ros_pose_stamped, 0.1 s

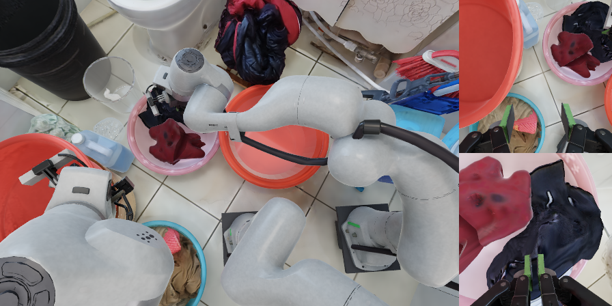R 480 463 217, 7 27 -96, 91 38 18, 10. L 140 561 525, 30 22 -93, 57 -82 0, 65. Camera 102 307 1069, 22 -3 -98, -6 -100 2
right_pose: {position: {x: 0.4800, y: 0.4632, z: 0.2174}, orientation: {x: -0.539, y: -0.830, z: -0.134, w: 0.044}}
right_gripper: {position: 0.0097}
left_pose: {position: {x: 0.1403, y: 0.5614, z: 0.5253}, orientation: {x: -0.936, y: -0.295, z: -0.181, w: 0.059}}
left_gripper: {position: 0.0650}

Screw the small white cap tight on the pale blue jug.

right_pose: {position: {x: 0.4793, y: 0.4504, z: 0.1926}, orientation: {x: -0.564, y: -0.814, z: -0.135, w: 0.024}}
right_gripper: {position: 0.0000}
left_pose: {position: {x: 0.1400, y: 0.5615, z: 0.5253}, orientation: {x: -0.936, y: -0.295, z: -0.181, w: 0.059}}
left_gripper: {position: 0.0652}
